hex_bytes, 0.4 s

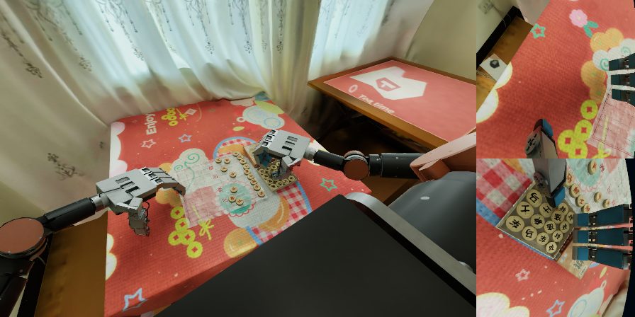R 121 568 496, -1 99 11, 45 10 -89, 30, tips -99 -65 136, -96 -107 133, -71 -124 130, -44 -138 126. L -279 571 303, -19 97 -15, 10 17 98, 144, tips -104 36 147, -158 206 127, -127 221 126, -95 234 127. Base. Head -32 46. Camera 614, 0 71 70, 100 0 0

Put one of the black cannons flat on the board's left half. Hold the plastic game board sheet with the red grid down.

8307D68D480B80E7FBD068008008008178237EA8158227EB81982C7E37F382D85E80080080000E800800800800800800800800800800800800800800800800800
